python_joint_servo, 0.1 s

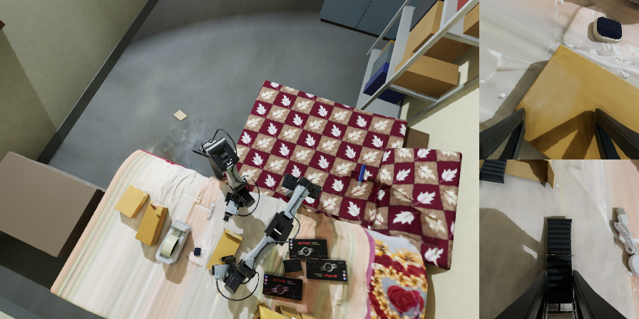R joints 58 117 46 -4 34 47, 256 -46 47, 59 -11 -80, 5 -98 17, 25. L joints -17 157 125 -32 27 38, 552 29 51, 24 -56 -80, -89 -45 5, 70. Camera 326 39 1331, -27 -11 -96, -37 93 0
right.servo_j([1.018, 2.036, 0.805, -0.069, 0.593, 0.822])
right.gripper.move(0.025)
left.servo_j([-0.300, 2.747, 2.186, -0.556, 0.477, 0.670])
left.gripper.move(0.070)

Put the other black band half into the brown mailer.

right.servo_j([1.092, 2.123, 1.025, -0.195, 0.684, 1.075])
right.gripper.move(0.020)
left.servo_j([-0.305, 2.759, 2.177, -0.564, 0.468, 0.670])
left.gripper.move(0.071)
